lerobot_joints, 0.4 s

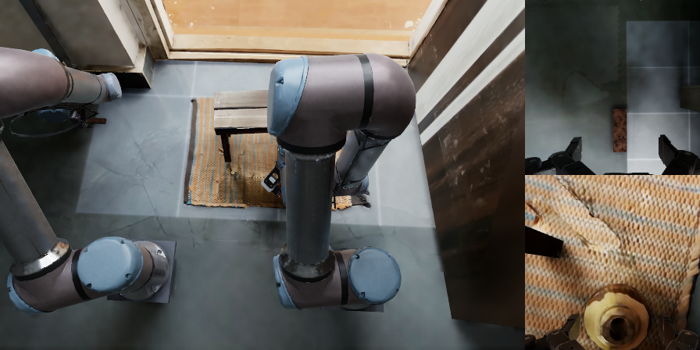R joints 96 -51 145 -183 -91 -98, 320 -111 30, -1 0 -100, -97 -26 1, 87. L joints 107 -45 105 -150 -90 108, 531 585 52, 0 0 -100, 100 0 0, 87. Camera -49 -50 1170, 32 2 -95, 4 -100 0
{"right_j1.pos": 96.4, "right_j2.pos": -51.3, "right_j3.pos": 145.2, "right_j4.pos": -183.4, "right_j5.pos": -90.5, "right_j6.pos": -97.7, "right_grip.pos": 100, "left_j1.pos": 107.5, "left_j2.pos": -44.8, "left_j3.pos": 104.9, "left_j4.pos": -150.2, "left_j5.pos": -89.5, "left_j6.pos": 108.1, "left_grip.pos": 99}

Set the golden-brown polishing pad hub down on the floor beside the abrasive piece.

{"right_j1.pos": 96.4, "right_j2.pos": -45.9, "right_j3.pos": 144.2, "right_j4.pos": -188.1, "right_j5.pos": -90.4, "right_j6.pos": -97.7, "right_grip.pos": 54, "left_j1.pos": 107.5, "left_j2.pos": -44.8, "left_j3.pos": 104.9, "left_j4.pos": -150.2, "left_j5.pos": -89.5, "left_j6.pos": 108.1, "left_grip.pos": 100}
